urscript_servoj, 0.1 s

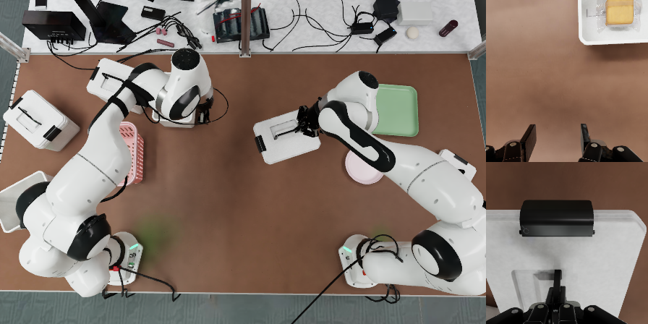R joints 9 3 14 -119 27 122 80, 479 -218 269, -14 37 -92, -94 -35 0, 8. L joints -50 17 14 -88 -6 105 -120, 514 128 341, -1 -2 -100, 100 -8 -1, 51. Camera 142 -3 1302, 19 0 -98, 1 -100 0
servoj([0.1635, 0.0514, 0.2433, -2.0852, 0.4650, 2.1286, 1.3886]) # right
rq_move(232) # right
servoj([-0.8718, 0.3037, 0.2423, -1.5326, -0.1123, 1.8387, -2.0878]) # left
rq_move(109) # left

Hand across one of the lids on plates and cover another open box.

servoj([0.2119, 0.0185, 0.2845, -2.1167, 0.4787, 2.2615, 1.7016]) # right
rq_move(255) # right
servoj([-0.9133, 0.3850, 0.2271, -1.3949, -0.0967, 1.7779, -2.2270]) # left
rq_move(110) # left
